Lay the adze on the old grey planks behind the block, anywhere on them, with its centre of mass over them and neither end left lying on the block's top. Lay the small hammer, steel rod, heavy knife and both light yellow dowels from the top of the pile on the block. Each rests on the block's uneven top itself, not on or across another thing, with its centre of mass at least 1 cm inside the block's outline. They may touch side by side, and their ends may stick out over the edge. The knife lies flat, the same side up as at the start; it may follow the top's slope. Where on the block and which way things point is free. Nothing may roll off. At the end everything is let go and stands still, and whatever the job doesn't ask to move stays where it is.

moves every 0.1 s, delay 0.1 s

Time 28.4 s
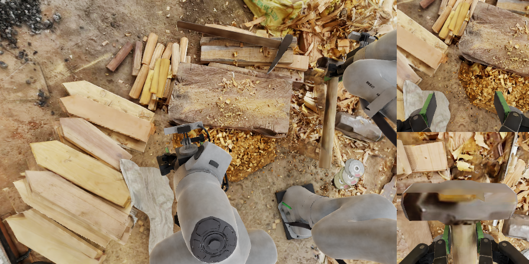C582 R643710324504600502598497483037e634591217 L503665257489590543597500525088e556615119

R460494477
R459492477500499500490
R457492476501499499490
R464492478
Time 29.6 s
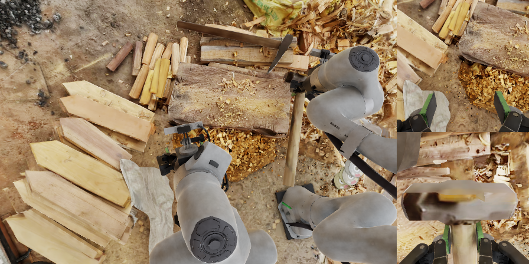C582 R610711308508600502598493482037e634589206 L503665257489590543597500525088e556615119

R466497477
R469500477500499498490
R472502478
R480508482
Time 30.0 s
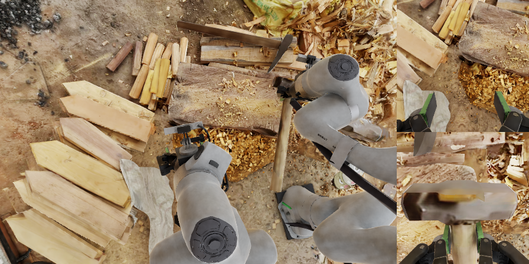C582 R599712303510599503598491482037e633589205 L503665257489590543597500525088e556615119

R489512488
R497513493
R501514496
R501514498
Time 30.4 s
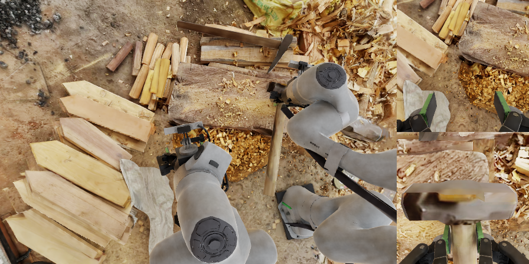C582 R595715300510599503598491482037e632589205 L503665257489590543597500525088e556615119

R501513500
R501510500
R502508500
R502508500
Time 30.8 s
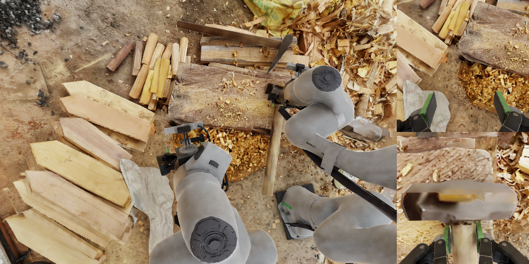C582 R595719299510599503598491482037e631589207 L503665257489590543597500525088e556615119

R502508499
R502508499
R503506498
R503506498
